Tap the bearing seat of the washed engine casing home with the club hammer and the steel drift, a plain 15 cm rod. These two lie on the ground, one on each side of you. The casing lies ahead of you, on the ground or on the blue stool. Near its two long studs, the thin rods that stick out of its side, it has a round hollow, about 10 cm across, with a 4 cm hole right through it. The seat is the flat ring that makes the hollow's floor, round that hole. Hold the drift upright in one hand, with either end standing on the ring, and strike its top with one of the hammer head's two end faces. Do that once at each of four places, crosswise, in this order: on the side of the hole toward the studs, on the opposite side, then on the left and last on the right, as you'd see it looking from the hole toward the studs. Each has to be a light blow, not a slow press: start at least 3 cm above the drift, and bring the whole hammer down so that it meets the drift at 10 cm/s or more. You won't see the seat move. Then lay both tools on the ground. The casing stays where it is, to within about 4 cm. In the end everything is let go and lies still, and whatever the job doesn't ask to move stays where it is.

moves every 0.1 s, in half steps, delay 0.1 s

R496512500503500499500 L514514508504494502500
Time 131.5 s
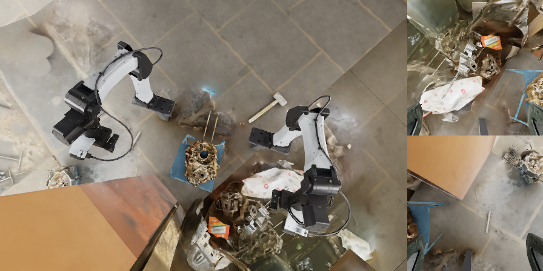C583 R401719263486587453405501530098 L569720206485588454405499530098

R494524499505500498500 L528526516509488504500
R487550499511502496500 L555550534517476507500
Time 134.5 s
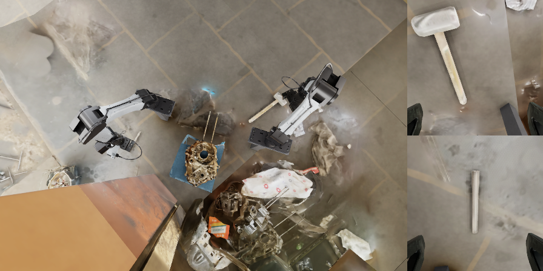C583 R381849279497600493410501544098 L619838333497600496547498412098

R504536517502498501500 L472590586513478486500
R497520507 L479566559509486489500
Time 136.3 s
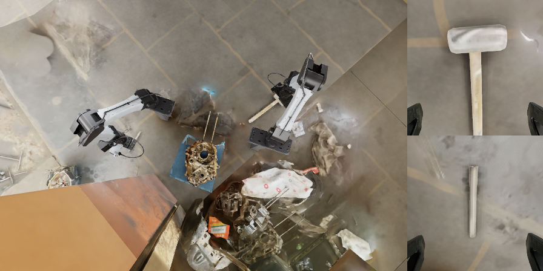C583 R381855282497600493410500543098 L614854348505600504559500419098

R500540500506502496460 L499540502499498502460
R504576502514504493469 L499578497498498506477
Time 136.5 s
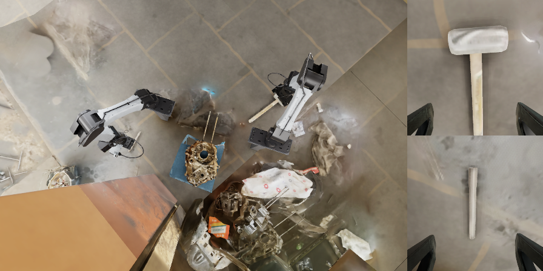C583 R380857281497600493410500543068 L614856349505600505559501419068

R509602504520504489487 L496602494494498508495
R511614505520506489494 L495614491493498510500
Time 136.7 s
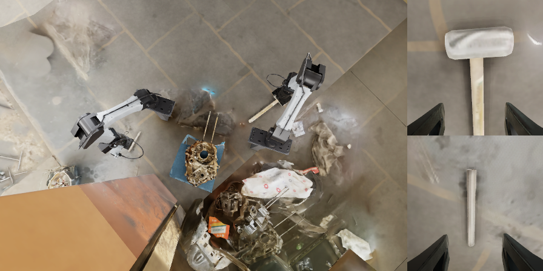C583 R380864281499600496410501544049 L615863349505600504559500419056

R512614503519504491500 L492614492495496511500
R510592502515504496500 L494592498499496508500
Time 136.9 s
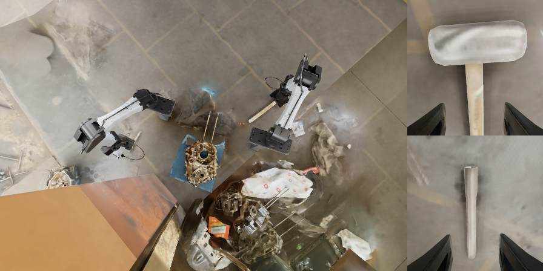C583 R380874281502600502410501544046 L614873348504600501559498419055

R506572501510504498500 L496572498501496507500
R506542501507502499500 L497542501502498505500
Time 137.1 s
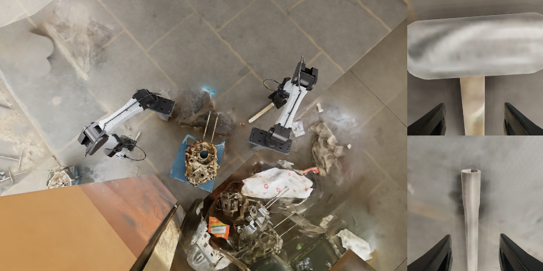C583 R381883281504600505411501545046 L614882347503600499560498420055

R506526501 L498524504504498506500
R508510501 L498510504504498506500
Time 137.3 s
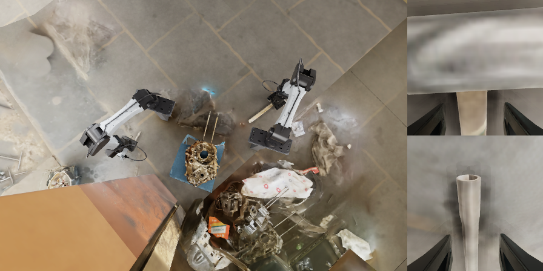C583 R380886282504600506411501546046 L614885347503600499560498420055

R508504501 L498504504502498505500
R510500502 L498500499502498505500
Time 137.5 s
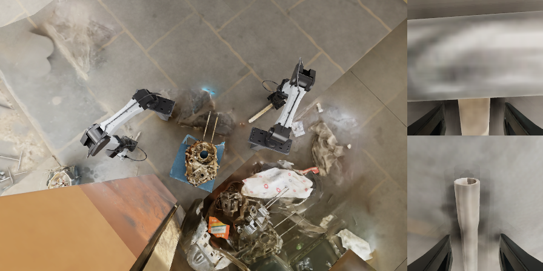C583 R380887281503600507411500546046 L614886348503600500560498420055

R510500502 L497500497501498507500
R512500503 L495500496501498507500
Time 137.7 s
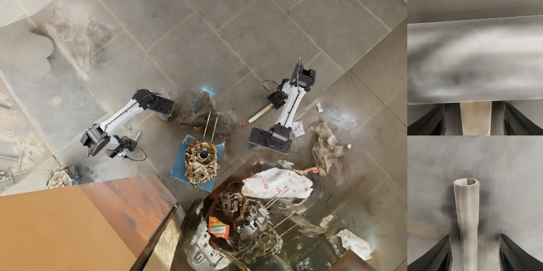C583 R380887281503600507411500546046 L614886348503600500560499420055

R510500502 L495500496499500506500
R510500502 L498500495
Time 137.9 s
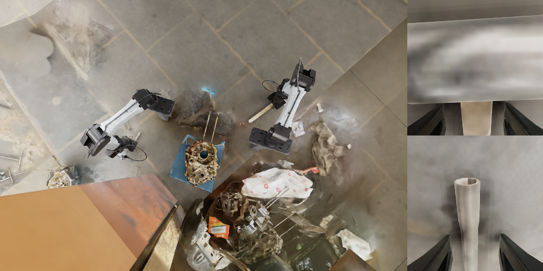C583 R380887281504600507411500546046 L614886348502600501560499420055

R506500501 L497500497
R504500502
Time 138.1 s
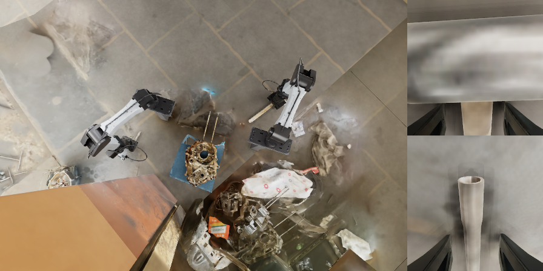C583 R381887281504600507411500546046 L614886348501600501560500420055

hold
hold
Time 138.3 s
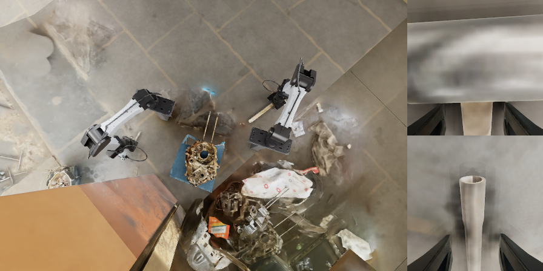C583 R381887281504600508411500546046 L614886348500600501560501420055

hold
hold
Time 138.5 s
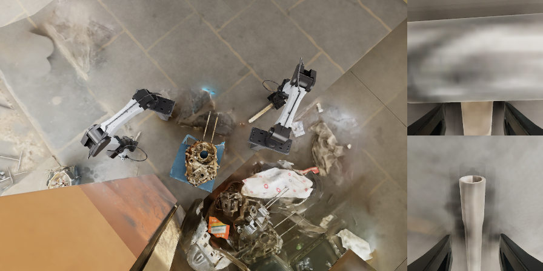C583 R381887281504600508411500546046 L614886348500600501560501420055

hold
R502500501500500500460 L501500498500500500460
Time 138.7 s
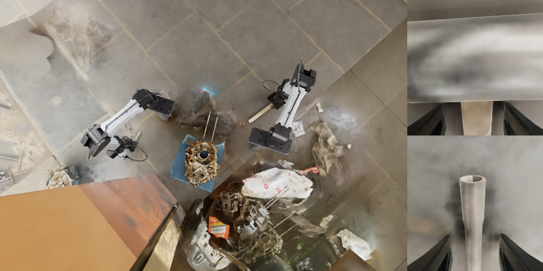C583 R381887281504600508411500546046 L614886348500600501560501420055

R502500501500500500460 L501500498500500500460
R502500501500500500477 L501500498500500500467
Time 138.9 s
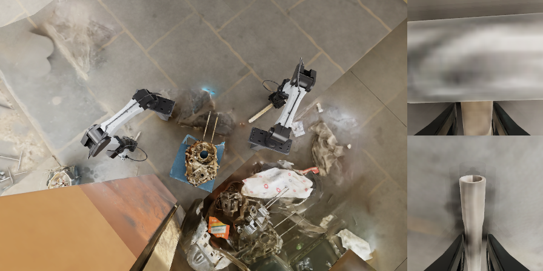C583 R381887281504600508411500546019 L614886348500600501560500420028

R502500501500500500486 L499500502502500501480
R502500501500500500486 L499500502502500501480
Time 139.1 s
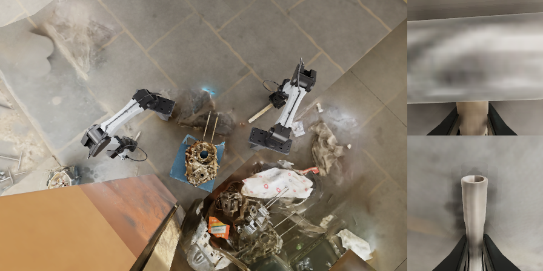C583 R381887281504600508411500546015 L614886348500600500560500420022

R500500500500500500486 L499500502502500501480
R500494500 L500488500
R500486500 L500478500
R497472497 L507452494499498502490
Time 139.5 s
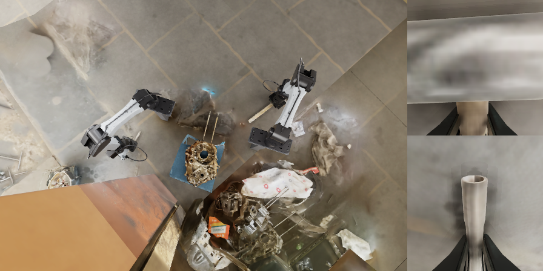C583 R381887282504600508411500546015 L614886348500600500560500420022

R496456494496500500490 L517426492499496502490
R493432482491498501490 L542394479497492503490
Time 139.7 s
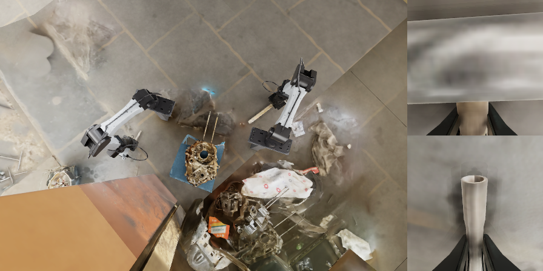C583 R384887284506599510411501546015 L613886344499600498560499420022

R480414465484496502490 L574368490499488502490
R480398450475494502490 L606354496506484501490
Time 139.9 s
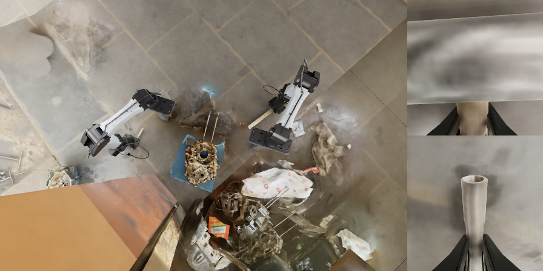C583 R386883286508599511411502546015 L611881334492599489561496421022

R493392445470490498490 L627350494512480498490
R517388446464486493490 L622354465510478502490
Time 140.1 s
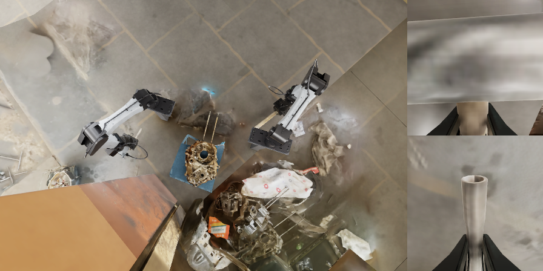C583 R386876284508599508411504545015 L617873330488598487561497421022

R532388442458482491490 L606362435504478506490
R546388435455478487490 L579374401500482511490
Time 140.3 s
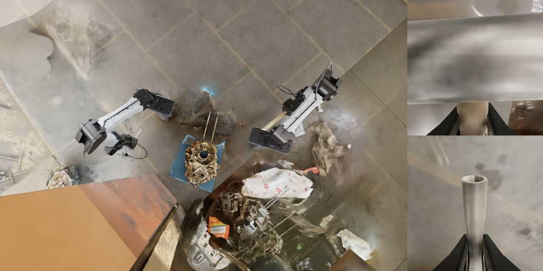C583 R388870283509600503410507544015 L625865328487598488562499422022

R556388431454476487490 L562382385500486511490
R559390428449474487490 L550386378501492509490
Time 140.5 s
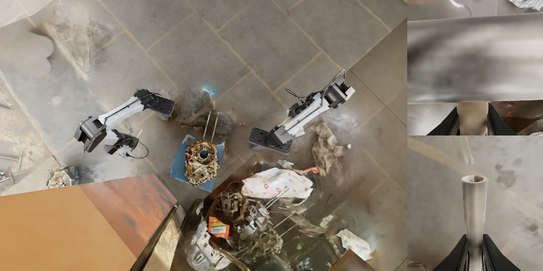C583 R394860280514599494408515537015 L631855315479597486563502422022

R565390430447474486490 L542388372501496509490
R569392432446474483490 L532390370501504507490
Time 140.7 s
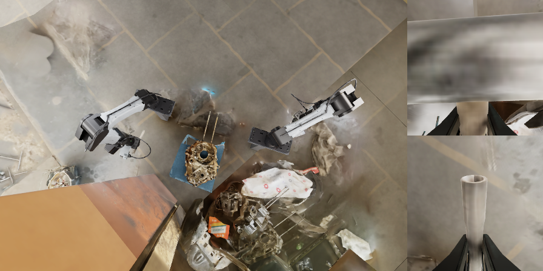C583 R399852276517597485407521530015 L632848303471595485561506421022

R575392432446472483490 L517396364499508506490
R578390431444472483490 L496402359496514505490
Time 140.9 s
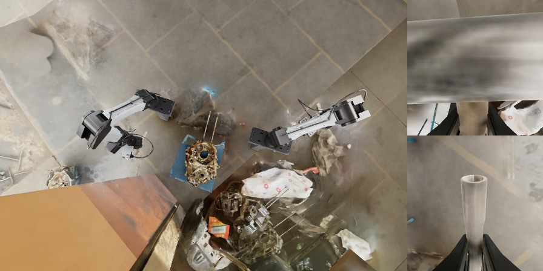C583 R404847274521595478407526524015 L633843295467593487557509419022

R579388434442472484490 L478406353493518506490
R580386436441472481490 L461408353491522507490
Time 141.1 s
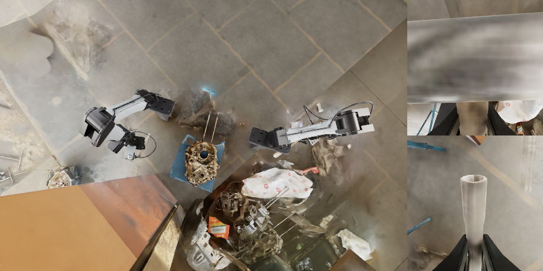C583 R412838270527590467406533512015 L631836281461592491548512413022

R583384440443470482490 L452412353489524506490
R584382442441468479490 L439416354483526504490
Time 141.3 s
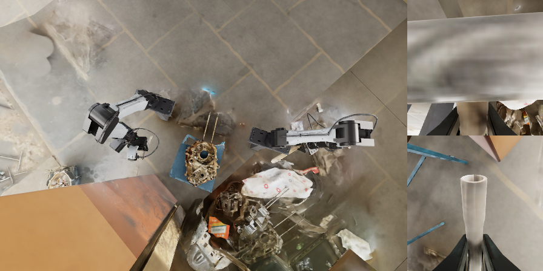C583 R418831267533585459407537502015 L627830269457590495538513408022

R585380445441468479490 L426418357481526505490
R585378449440468478490 L406420364475526507490
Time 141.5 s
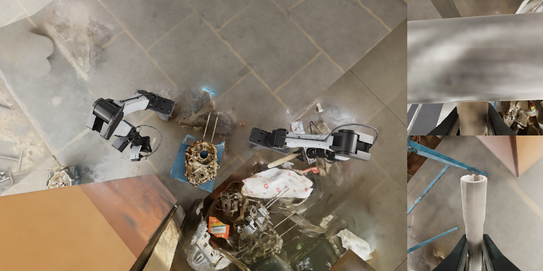C583 R425823264540578452409540490015 L622826258455589499526512404022

R589374456440466477490 L390422370472526510490
R589374466446464474490 L374422383466524514490
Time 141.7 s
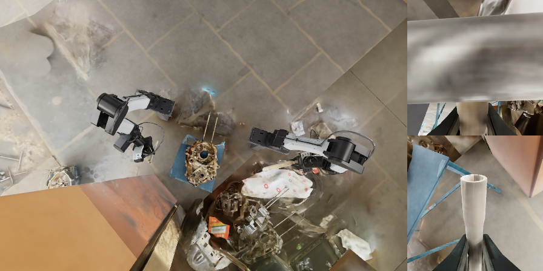C583 R431816260546570445411540477015 L614822248454589502514509401022

R587374470446464474490 L360420394463522519490
R580376476448464475490 L346420412458520526490
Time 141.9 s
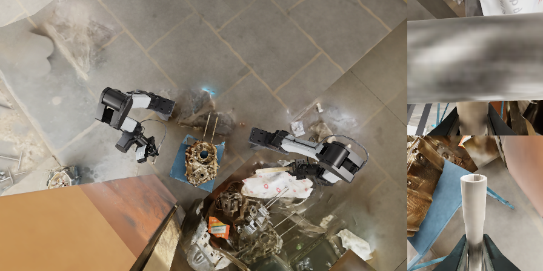C583 R437808258554561441416540464015 L605818240453588503502504400022

R578382486454464476490 L337420423457520529490
R568398494461466479490 L329418442452520536490
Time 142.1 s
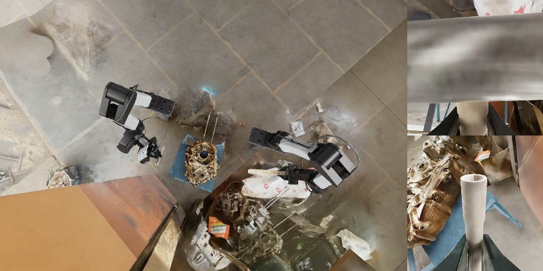C583 R443800256561551440421538452015 L593814235450587503491498400022

R558408497464470482490 L324414453451520544490
R541428500471476486490 L319408470448524554490
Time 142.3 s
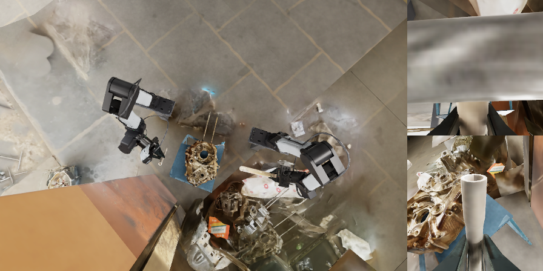C583 R448794255567544440426536443015 L580810232447585501480489403022

R532442503480482487490 L316402482447528562490
R521456502485486489490 L315390499448534571490
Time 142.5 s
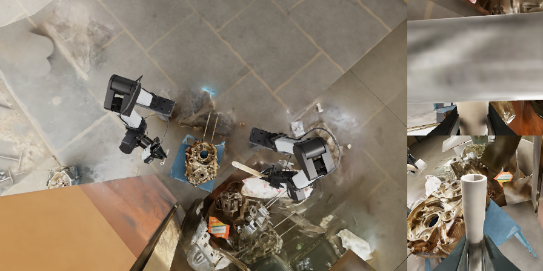C583 R451790255571539442430535438015 L568807232442581499470477407022

R514464502486490492490 L316378512451540579490
R511468500487492494490 L321364532454548587490
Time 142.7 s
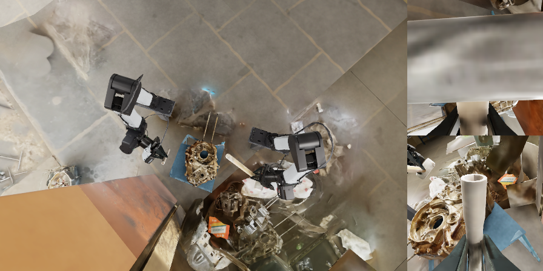C583 R452789255573537442431536437015 L559804233437577497463467413022

R508470501489494495490 L326352549459556591490
R508472501489494495490 L341342571462564593490
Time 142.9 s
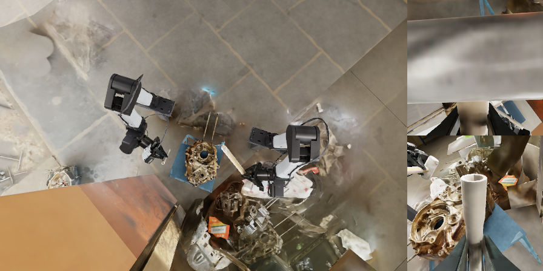C583 R452789255573537442432535436015 L543798236426567499455449427022

R508474501489494495490 L354334587469572593490
R506480501491494496490 L382338597475572587490
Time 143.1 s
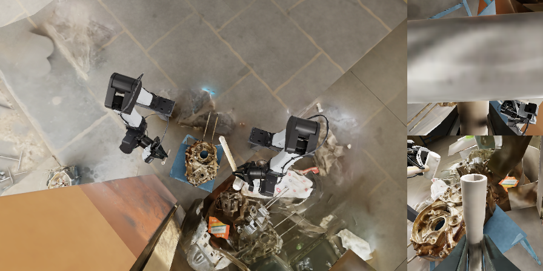C583 R452787255574535442432535435015 L532792239418557503452434442022

R506486502494496498490 L404344602481570579490
R502492501 L436364588487558566490
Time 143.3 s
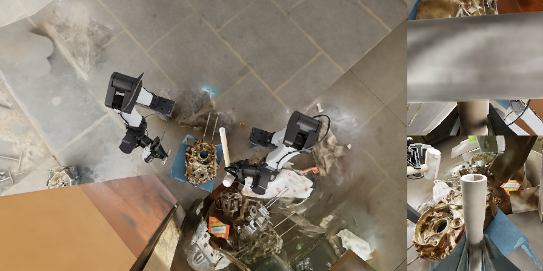C583 R453786255575533443434534433015 L523785245412545513454423456022

L459384574492550553490
L480408552497536542490
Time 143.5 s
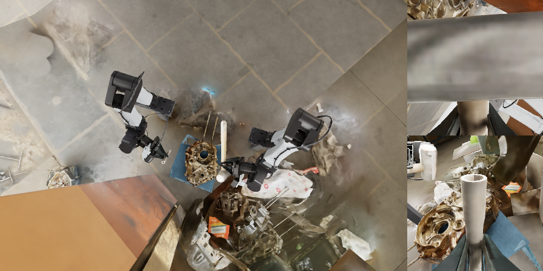C583 R453785255575532443434534432015 L518780250409537521458417463022

L489418536495530537490
L493422527493526536490
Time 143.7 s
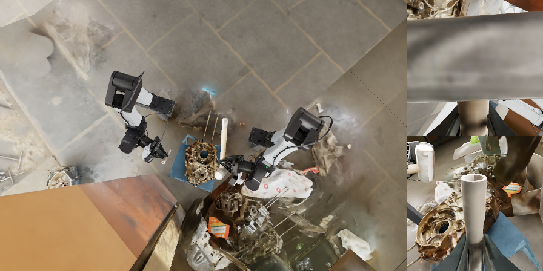C583 R453785255576532443435534432015 L517779252409535524458417463022

L492422525493526536490
L492422525490526537490
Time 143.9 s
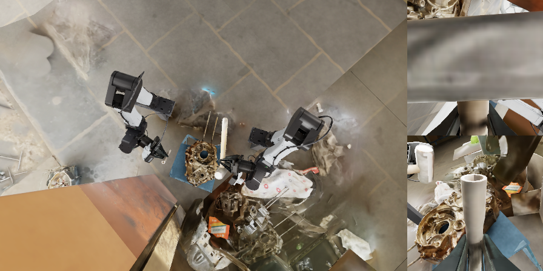C583 R453785255576532443435534432015 L517779252410535525458417463022

L492422525490526537490
L493428525495524533490
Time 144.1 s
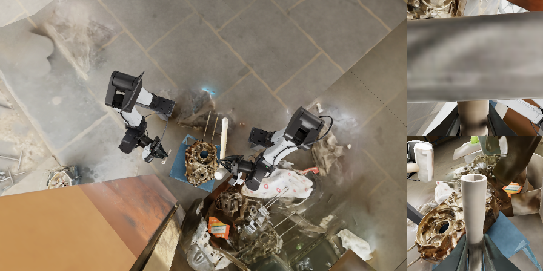C583 R453785255576532443435534432015 L516777252409533525460415465022

L496442524497522527490
L499458523502520520490
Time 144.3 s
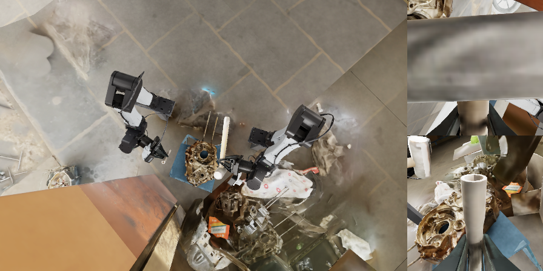C583 R453785255576532443435534432015 L516774253408529526464412468022

L498468519503516514490
L499476513502512512490
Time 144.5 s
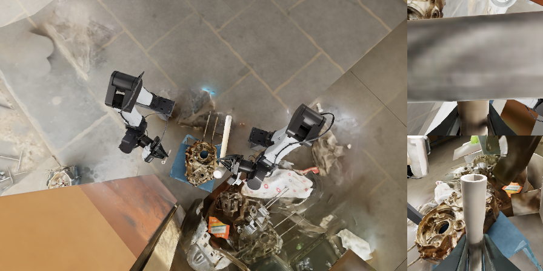C583 R453785255576532443435534432015 L516772254408526528465411469022

L499480508501508509490
L498486504499506506490
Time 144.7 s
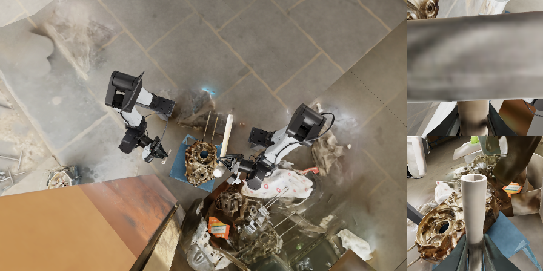C583 R453785255576532443435534432015 L516770255408523532467411469022

L498492499
L499496497
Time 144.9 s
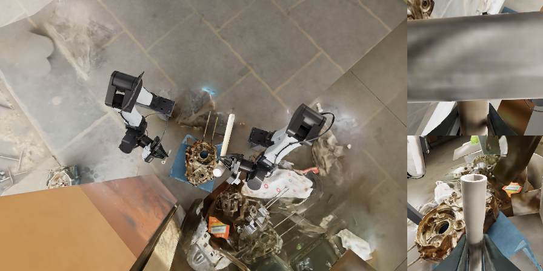C583 R453785255576532443435534432015 L516769256408521533468410470022

hold
L500504500
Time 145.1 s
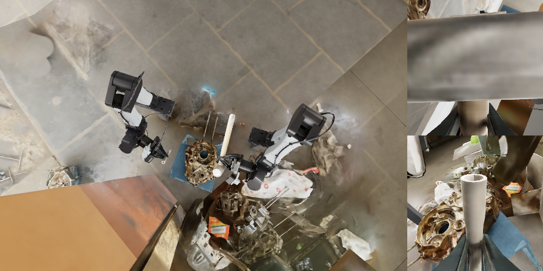C583 R453785255576532443435534432015 L516768255408521534469410470022

L500504500
R517490501496492498490 L500504500
R533480503491482496490 L501504498
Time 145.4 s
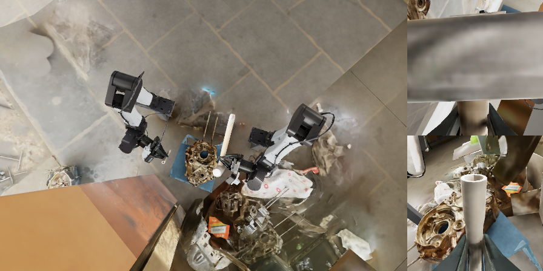C583 R453785255576532443435533432015 L516768255408521534469410471022

R570458509481466494490 L501504498
R595440513473452491490 L500504500
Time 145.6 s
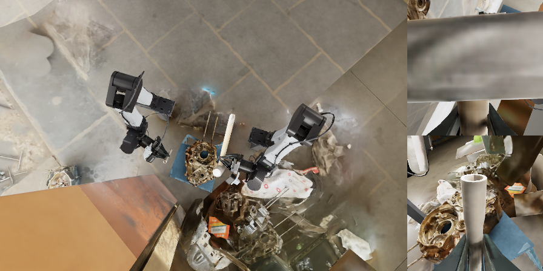C583 R456784255578531446438532429015 L516768255408521534469410471022

R619434523471440487490
R627430524467434486490
